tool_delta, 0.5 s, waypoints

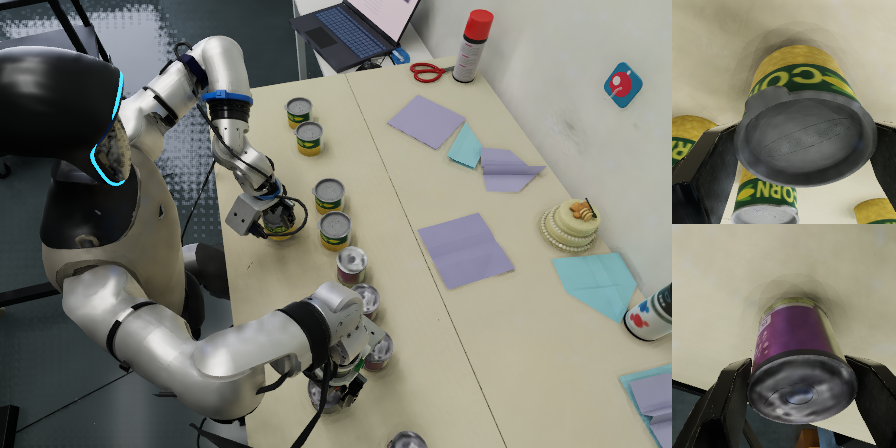R -12 659 136, -12 98 -14, 75 0 -66, 57. L -116 664 464, 10 99 13, -75 -1 66, 65. Camera 724, 0 83 55, 100 0 0

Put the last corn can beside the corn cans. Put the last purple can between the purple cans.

R520532484490500436459 L433540493510500557459
